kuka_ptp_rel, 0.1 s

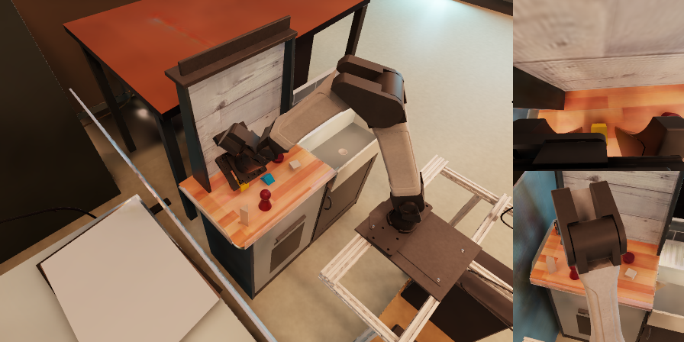R joints 30 118 64 -4 19 27, 392 188 23, 60 -2 -80, -5 -100 -1, 65. Camera -52 532 735, 48 -43 -76, -67 -74 0

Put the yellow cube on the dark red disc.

PTP_REL {A1 -0.02, A2 -0.02, A3 0.00, A4 0.05, A5 -0.02, A6 -0.02}
